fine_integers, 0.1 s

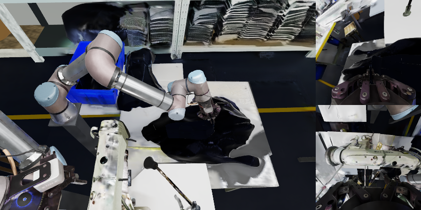R 376 -284 526, 50 0 -86, -2 100 -1, 88. L 885 125 151, 41 -33 -85, -91 -10 -40, 9. Camera 558 -310 989, 2 55 -84, 100 -3 0
37555,-28375,52616,-267,26132,-83,8759,88497,12545,15148,-21291,20765,-8485,873

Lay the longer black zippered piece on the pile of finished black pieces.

37556,-28376,52618,-267,26132,-83,8760,94945,12598,9546,-20911,20107,-9089,11
